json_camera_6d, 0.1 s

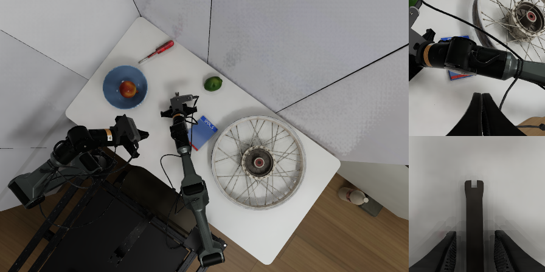R -120 -151 1367, -8 -57 82, 99 -14 0, 28. L -209 -3 1019, 69 -6 72, 46 80 -38, 0. Camera 1371, 0 -5 -100
{"right": {"position": [-0.120, -0.151, 1.367], "rotation": [-0.116, -0.811, -0.573, 0.990, -0.143, 0.002], "gripper": 0.028}, "left": {"position": [-0.209, -0.003, 1.019], "rotation": [0.555, -0.598, -0.578, 0.464, 0.800, -0.381], "gripper": 0.000}}

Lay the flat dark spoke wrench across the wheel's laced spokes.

{"right": {"position": [-0.121, -0.151, 1.369], "rotation": [-0.121, -0.806, -0.579, 0.989, -0.150, 0.002], "gripper": 0.000}, "left": {"position": [-0.209, -0.003, 1.019], "rotation": [0.555, -0.598, -0.578, 0.464, 0.800, -0.382], "gripper": 0.000}}
